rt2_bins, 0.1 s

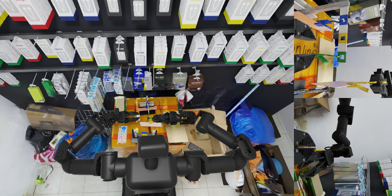R 312 -28 278, 4 98 -19, 98 -8 -20, 3. L 379 87 148, 17 -95 -26, -98 -18 0, 30. Camera -81 25 1275, 48 -1 -88, -1 -100 0

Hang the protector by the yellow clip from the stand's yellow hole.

0 127 116 129 127 121 127 255 128 128 128 128 128 128 182
